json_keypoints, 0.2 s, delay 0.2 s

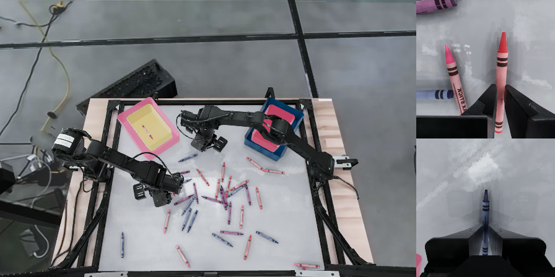R 160 17 18, 3 5 -100, -58 -81 -6, 7. L -62 202 19, 0 -1 -100, -28 96 -1, 7. Camera -296 10 1036, 42 0 -91, -1 -100 0
{"right": {"points": [156.5, 11.4, 137.5, 168.2, 28.5, 18.6, 152.4, 6.3, 17.0]}, "left": {"points": [-61.9, 203.2, 138.5, -66.0, 214.8, 18.4, -58.4, 189.2, 18.6]}}

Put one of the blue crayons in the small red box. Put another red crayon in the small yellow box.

{"right": {"points": [169.9, -65.4, 190.6, 178.5, -53.6, 71.0, 167.1, -70.0, 70.3]}, "left": {"points": [-6.3, 219.6, 213.2, -9.5, 229.1, 93.2, -3.2, 210.2, 93.2]}}
